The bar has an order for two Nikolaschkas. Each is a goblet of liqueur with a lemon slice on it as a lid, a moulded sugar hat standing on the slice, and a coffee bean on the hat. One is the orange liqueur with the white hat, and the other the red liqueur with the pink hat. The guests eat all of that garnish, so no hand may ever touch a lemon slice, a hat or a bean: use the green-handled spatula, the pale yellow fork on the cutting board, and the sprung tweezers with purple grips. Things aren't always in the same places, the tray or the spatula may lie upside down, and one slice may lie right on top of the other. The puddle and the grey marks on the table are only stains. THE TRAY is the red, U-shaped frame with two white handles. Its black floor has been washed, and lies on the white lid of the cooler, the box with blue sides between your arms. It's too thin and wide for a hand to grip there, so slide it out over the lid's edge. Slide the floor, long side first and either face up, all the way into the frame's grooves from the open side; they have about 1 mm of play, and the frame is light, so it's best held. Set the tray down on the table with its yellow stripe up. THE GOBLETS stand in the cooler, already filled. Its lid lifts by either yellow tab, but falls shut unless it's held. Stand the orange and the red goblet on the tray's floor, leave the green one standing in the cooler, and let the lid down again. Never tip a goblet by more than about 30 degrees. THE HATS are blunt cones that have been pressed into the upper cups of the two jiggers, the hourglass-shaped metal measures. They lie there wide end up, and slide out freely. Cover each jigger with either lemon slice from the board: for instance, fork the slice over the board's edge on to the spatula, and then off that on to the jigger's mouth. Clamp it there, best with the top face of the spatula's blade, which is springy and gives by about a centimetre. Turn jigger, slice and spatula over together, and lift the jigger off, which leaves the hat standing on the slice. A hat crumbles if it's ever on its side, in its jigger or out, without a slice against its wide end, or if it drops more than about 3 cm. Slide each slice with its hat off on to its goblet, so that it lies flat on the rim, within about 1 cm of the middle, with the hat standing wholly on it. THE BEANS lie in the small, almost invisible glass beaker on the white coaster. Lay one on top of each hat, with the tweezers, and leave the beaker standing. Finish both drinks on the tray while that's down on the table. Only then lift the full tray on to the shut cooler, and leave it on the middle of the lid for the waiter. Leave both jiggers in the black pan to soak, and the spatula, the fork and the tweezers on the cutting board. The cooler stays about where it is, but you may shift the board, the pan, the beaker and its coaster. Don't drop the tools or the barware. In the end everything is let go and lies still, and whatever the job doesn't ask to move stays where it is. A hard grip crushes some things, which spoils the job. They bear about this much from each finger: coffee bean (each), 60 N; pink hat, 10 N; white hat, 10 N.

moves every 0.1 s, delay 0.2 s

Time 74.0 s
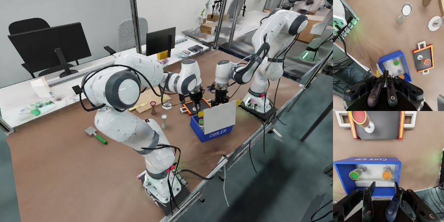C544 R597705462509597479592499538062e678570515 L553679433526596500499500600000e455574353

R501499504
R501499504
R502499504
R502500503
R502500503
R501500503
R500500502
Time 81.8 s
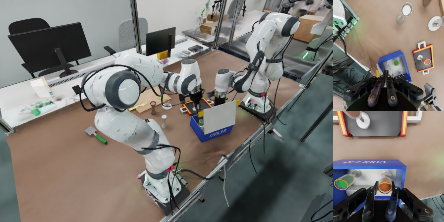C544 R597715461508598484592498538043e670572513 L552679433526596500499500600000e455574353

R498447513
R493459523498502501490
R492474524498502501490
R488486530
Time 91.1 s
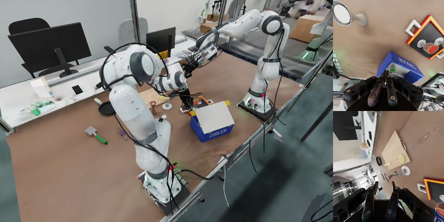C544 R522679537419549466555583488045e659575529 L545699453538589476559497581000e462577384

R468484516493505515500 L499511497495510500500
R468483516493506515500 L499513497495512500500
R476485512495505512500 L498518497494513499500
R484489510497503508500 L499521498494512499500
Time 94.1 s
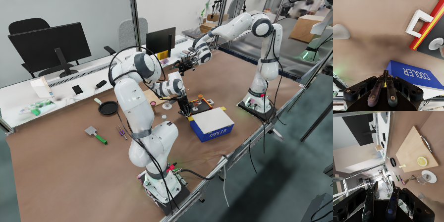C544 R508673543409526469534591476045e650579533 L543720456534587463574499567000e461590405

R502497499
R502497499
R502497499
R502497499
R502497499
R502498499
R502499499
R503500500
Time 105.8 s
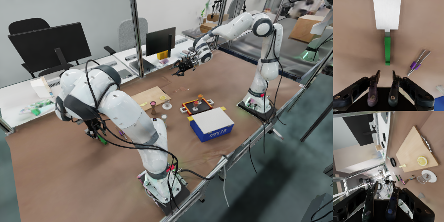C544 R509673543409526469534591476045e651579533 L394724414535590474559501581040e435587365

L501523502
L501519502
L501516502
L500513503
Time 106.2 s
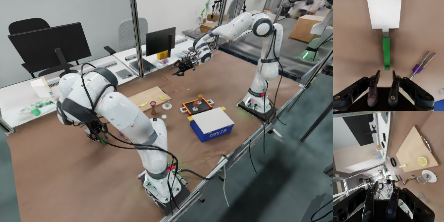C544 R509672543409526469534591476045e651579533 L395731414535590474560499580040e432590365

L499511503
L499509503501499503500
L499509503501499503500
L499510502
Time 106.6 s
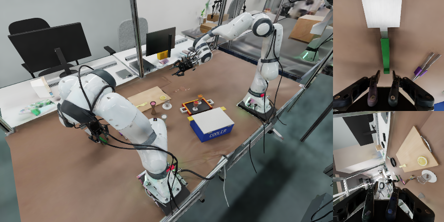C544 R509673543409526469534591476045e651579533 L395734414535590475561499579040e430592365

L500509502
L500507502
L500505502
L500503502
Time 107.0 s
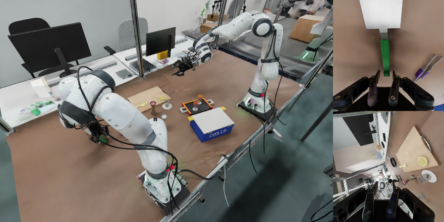C544 R509673543409526469534591476045e651579533 L395736414535590475561499579040e429593366

L499502502
L499502502
L499502502
L499502502
L499502502
hold
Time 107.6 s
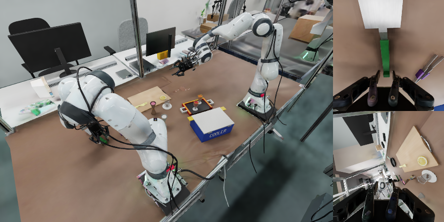C544 R509673543409526469534591476045e651579533 L395736414534591475561499579040e429593366

hold
hold
L501499499
L501498499
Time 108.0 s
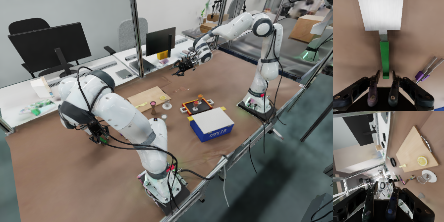C544 R509673543409526469534591476045e651579533 L395737415533591476560499580040e429593366

L500498499
L500498499
L500498499
L500498499
L500498499
L500497499
L500497499
L500497499
L500497499
L500497499
L500497499
L500498499
L500498499
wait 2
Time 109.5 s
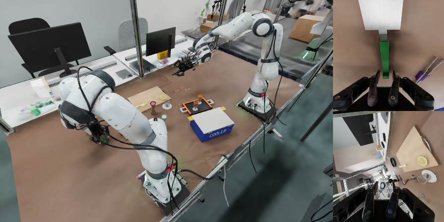C544 R509673543409526469534591476045e651579533 L395737414533591476560499580040e429593366

hold
hold
L501500499500500500460
L501500499500500500460
L500500500500500500461
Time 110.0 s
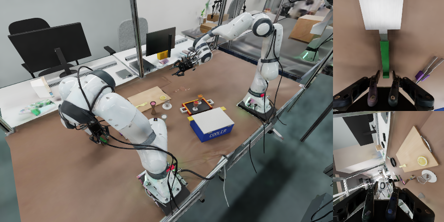C544 R509673543409526469534591476045e651579533 L395737414533591476560500580039e429592366

L500500500500500500476
L500500500500500500480
L500500500500500500480
L500500500500500500480
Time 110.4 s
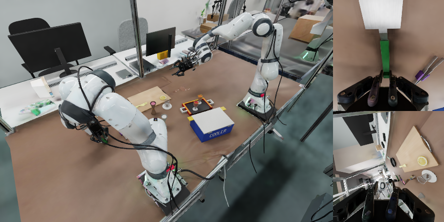C544 R509673543409526469534591476045e651579533 L395737414533591475560500580020e430592366

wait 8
L500490500
L500481500
L501471502
L505462504
L512454509
L517450513501499497490
L519451514501500496490
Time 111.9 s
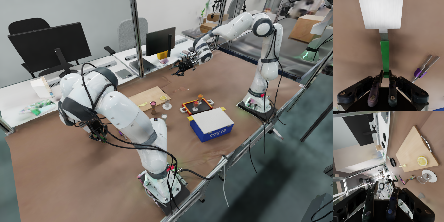C544 R509673543409526469534591476045e651579533 L394729415530592474560502580020e434588366

L519454514501500496490
L514468509502500496490
L510481505502500496490
L507491501503500496490
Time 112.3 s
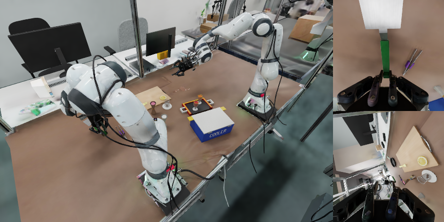C544 R509673543409526469534591476045e651579533 L398716420530592473560504580020e441583367

L507496501503500495490
L506497502503499495490
L505497503503500495490
L505496504503500495490
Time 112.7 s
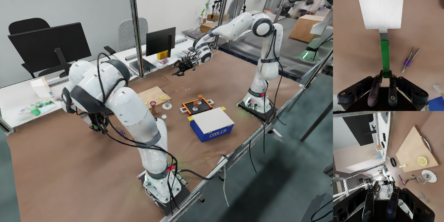C544 R509673543409526469534591476045e651579533 L399715419529592473560504580020e443581367

L505496504503500495490
L505496504503500495490
L505496504503500495490
L505496504503500495490
L503496504503500496490
L501497503502500497490
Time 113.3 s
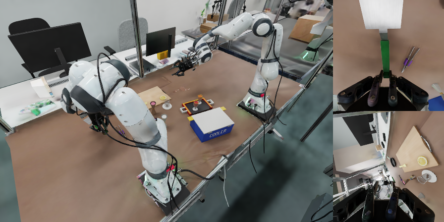C544 R509673543409526469534591476045e651579533 L400715420531591474560503580020e443581367

L499498503
L499498503
L499498503
L499498503
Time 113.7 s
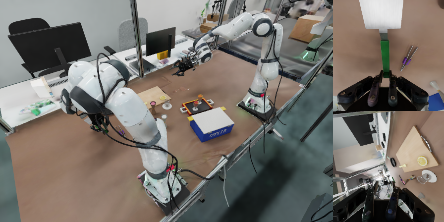C544 R509673543409526469534591476045e651579533 L400714420533591475560500580020e443581366

L499498503
L499499503
L499499503
L498499503
L498499503
L507492513504498497490
L516485524508496495490
L514485522507497496490
L515481523507496496490
L518479525508495496490
L523477528509494495490
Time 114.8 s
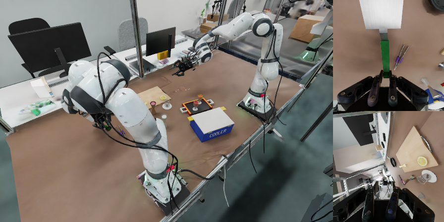C544 R509673543409526469534591476045e651579533 L405711427539591483556491582020e445580366

L517482519507496497490
L518483517507496497490
L521482519508496496490
L525480524509495495490
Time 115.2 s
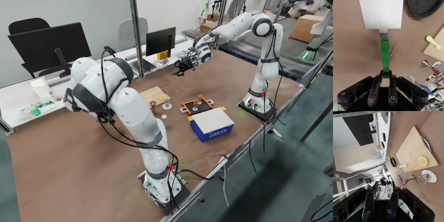C544 R509673543409526469534591476045e651579533 L411705436545589494551480584020e448578366

L518485516506496497490
L518484517506496498490
L520483520507495497490
L523480525509494496490
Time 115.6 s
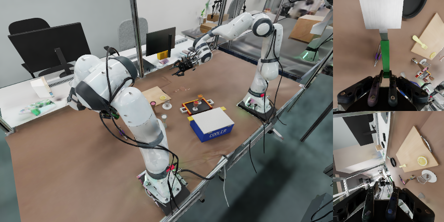C544 R509672543409526469534591476045e651579533 L418700444550586504545470584020e451577366

L516485516506495498490
L516486517507495498490
L518484520508494498490
L522482525509493497490
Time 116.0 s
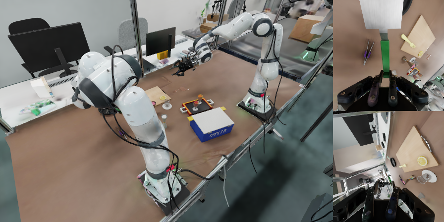C544 R509672543409526469534591476045e651579533 L425695452555582514538460583020e455575366

L515488516506495499490
L516489517506495499490
L518488520508494498490
L522486525510493497490e529492508
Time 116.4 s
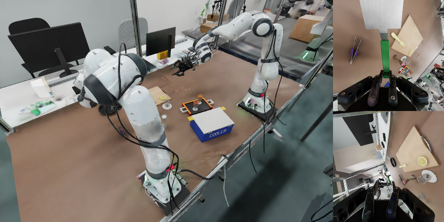C544 R509672543409526469534591476045e651579533 L433689459559577524531451581020e459573367

L515491517506495500490
L517492517506494500490
L520490521507494499490
L524489526509493498490
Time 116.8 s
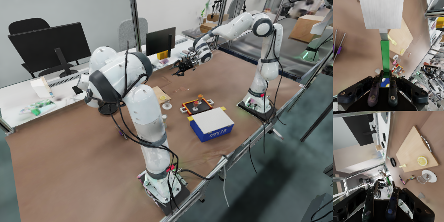C544 R509672543409526469534591476045e651579533 L440685467562570535523441577020e464572368

L517494517506494500490
L520495518506494500490
L523494521507493499490
L528493525508493498490
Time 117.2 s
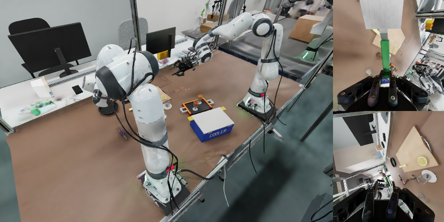C544 R509672543409526469534591476045e651579533 L448681474564563544515433573020e469571370

L520497518505495500490
L522498518505494500490
L524497521507493499490
L529496524508492497490
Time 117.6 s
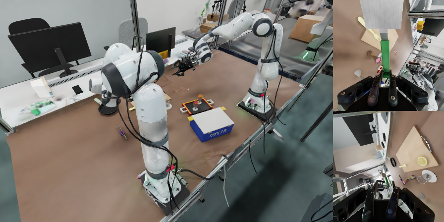C544 R509672543409526469534591476045e651579533 L457678481565555553508426567020e473570371

L522500516505495499490
L524500517505495499490
L525497520506494498490
L530496525508492497490
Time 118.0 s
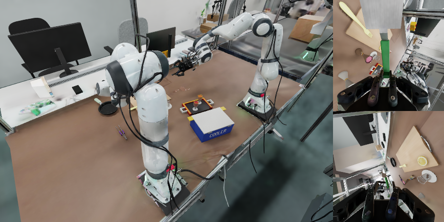C544 R509673543409526469534591476045e651579533 L466676488565546561500420561020e476570373

L523499518505494499490
L525499518505495498490
L526497520506494497490
L531495525508493496490
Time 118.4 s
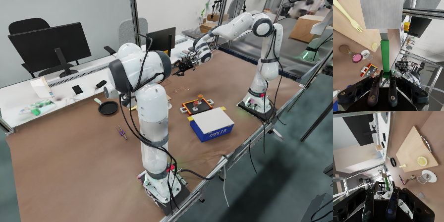C544 R509673543409526469534591476045e651579533 L474674495563537568492416553020e478570373

L525499519505495497490
L527499520506495496490
L528497523507495494490
L531496526509494493490
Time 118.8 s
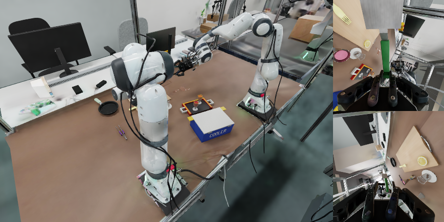C544 R509673543409526469534591476045e651579533 L483672501560529574486412546020e479570374

L536497529509494492490e463509512
L538496530509494490490e456512516
L532498527508495491490
L530498530507495491490
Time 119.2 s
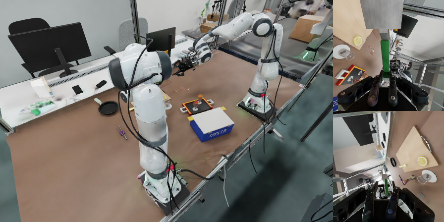C544 R509673543409526469534591476045e651579533 L493669508557518581479409535020e475571376

L527498534507495491490
L524498534506495492490
L522502534504497493490
L517505532502498495490
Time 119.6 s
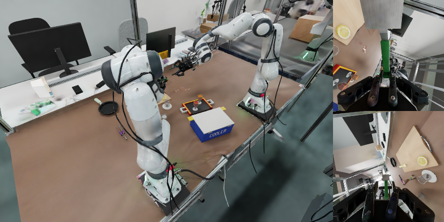C544 R509673543409526469534591476045e651579533 L503667514553507584472407525020e468574380

L513507529500498496490e472521526
L509507525499499497490
L508508521498499497490
L507508519
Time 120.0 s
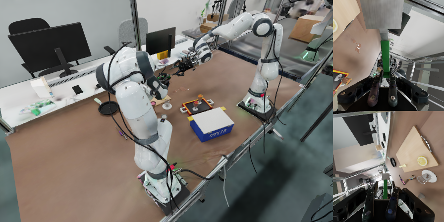C544 R509673543409526469534591476045e651579533 L508666521552502585469407521020e461578385

L507508517
L507509517
L507509516
L507510516
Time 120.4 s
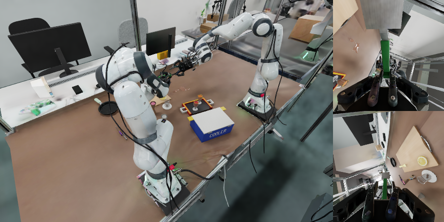C544 R509673543409526469534591476045e651579533 L510665524552502585468408521020e459580388

L506510515
L504511513
L503511510
L502511508
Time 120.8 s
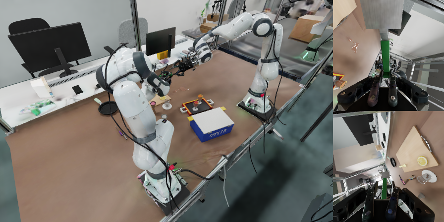C544 R509673543409526469534591476045e651579533 L511665527552501585468408521020e458581390

L502510507
L502510507
L502510507
L502510507
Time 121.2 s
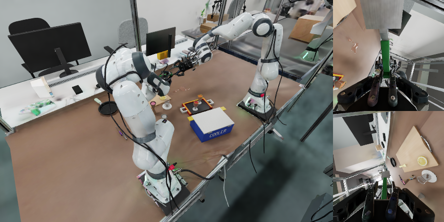C544 R509673543409526469534591476045e651579533 L511665527552501585468408521020e458582390

L502510507
L502510507
L502508507
L501506505
L500503503
L499501501
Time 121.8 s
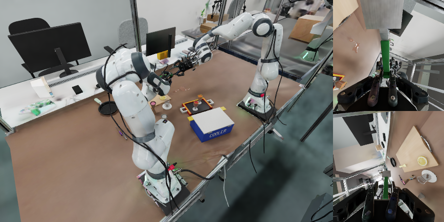C544 R509673543409526469534591476045e651579533 L512668528552503585467408523020e457583392

hold
hold
hold
hold
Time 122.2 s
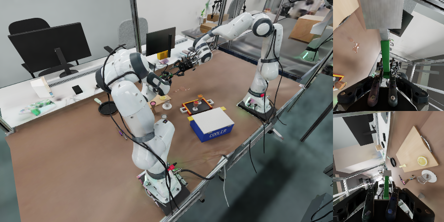C544 R509672542409526469534591476045e650579533 L511668529552503586467409523020e456584393

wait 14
R492502495
R485504491
R477506486501501500500
R473508484
R470509484501503499500
R469508484501504500500
R476506490501505500500
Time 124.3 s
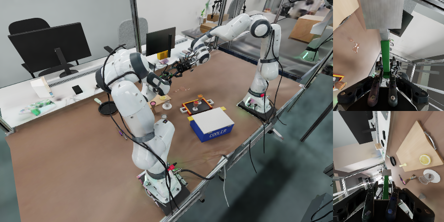C544 R503674538409527467535591477045e647581532 L511668529552503586467409523020e456584393

R479505492501504501500
R481504493501504501500
R486502496502504501500
R487502496502504501500
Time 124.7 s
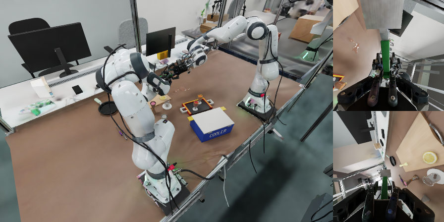C544 R497676534409527468535590476045e642584532 L512668529552503586467408523020e456584392

R488502495502503501500
R490501496502503501500
R490502496502503501500
R490502496501503501500
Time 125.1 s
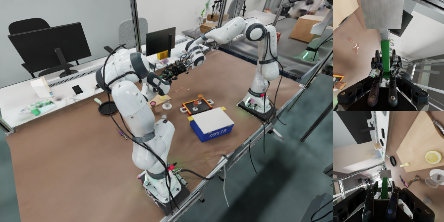C544 R494676533409527468535590476045e640586531 L512668529552503586467408523020e456584392

R491501496501503501500
R490502495501504501500
R490502495501504501500
R490502495502503501500
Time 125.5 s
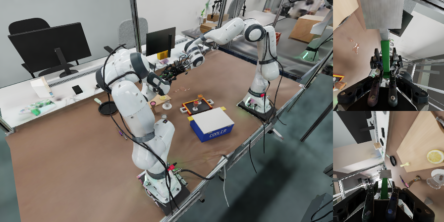C544 R492677532409527468535590476045e638587531 L512668529552503586467408523020e456584392

R492501496502503501500
R494501499502503501500
R496500500502503501500
R497500500502503501500
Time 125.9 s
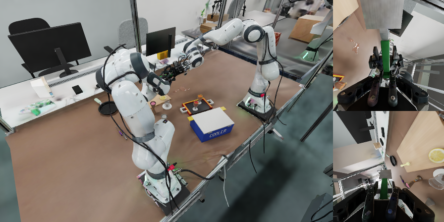C544 R490677530409527468535590476045e637588531 L512668529552503586467408523020e456584392

R498500500502503501500
R498500500502503501500
R498500500502503501500
R498500500501503501500
R498500500501503501500
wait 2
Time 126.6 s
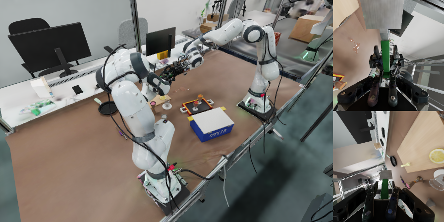C544 R490677530409527469535591476045e637588531 L511668529552503586467409523020e456584392

hold
hold
hold
hold
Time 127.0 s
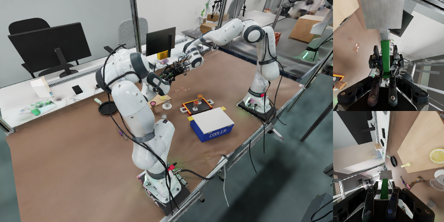C544 R489677530408527471534591476045e637588530 L511668529552503586467409523020e456584392

hold
hold
hold
hold
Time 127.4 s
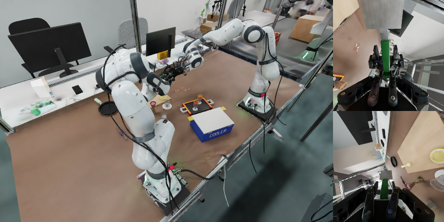C544 R489677530408527471534591476045e636588530 L511668529552503586467409523020e456584392

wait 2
R499499497
R498498496501500500500
R498499496
R499499498
R499500499501500500460
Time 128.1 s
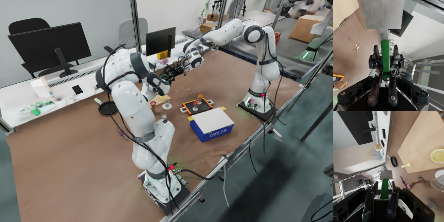C544 R489677530408527471534591476045e636588530 L511668529552503586467409523020e456583392

R500500501500500500460
R500501501500500500460
R500501501500500500472
R500500501500500500479
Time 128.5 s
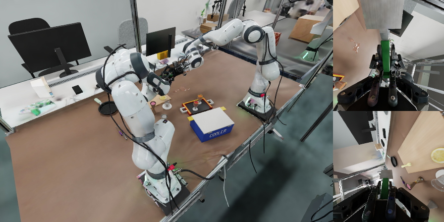C544 R489677529408527471534591477021e636588529 L511668529552503586467409523020e456583392

R500500501500500500480
R500500501500500500480
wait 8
L501501500500500501518
L501501500500500501518
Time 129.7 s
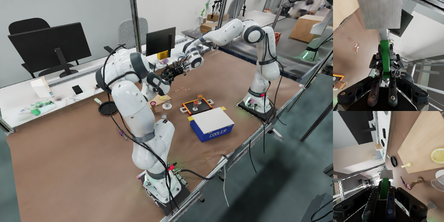C544 R489677529408527471534591477021e636588530 L511668529552503586467409523020e456583392

L501501500500500501518
L500501500500500501511
R500498499
R500498498
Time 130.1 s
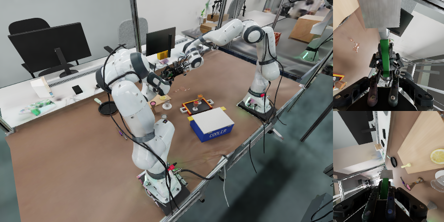C544 R489677530408527472534591477021e636588530 L512668528552503585467409523038e456583392

R500498498
R500499498
R501499498
R501499498
R501499498
R501499498
R501499498
R501499498 L492501490
R501499498 L485500478
R501499498 L476501467501501503500
R501499498 L471499460503503505500
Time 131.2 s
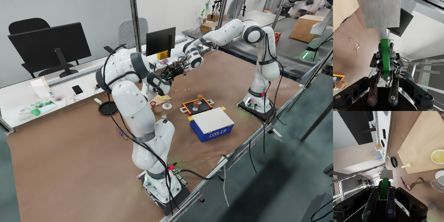C544 R488677530408527472534591477021e636588530 L510669527552504586468408524038e457582390

R501499498 L477497466502503504500
R501499498 L479499474503505509500
R501499498 L481501481504508514500
R503501501504497502490 L480502488506510518500
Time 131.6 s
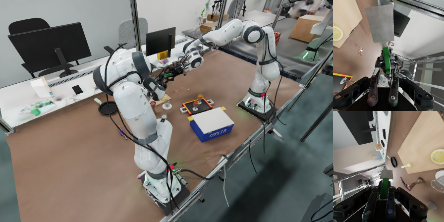C544 R488677530408527472534591477021e636588530 L501671518553506585476405522038e459579385

R505504503508494504490 L476504493507510520500
R508507506514490506490 L474504497508509521500
R512512509518487508490 L474504500509509522500
R515515512520486509490 L475505502509509523500
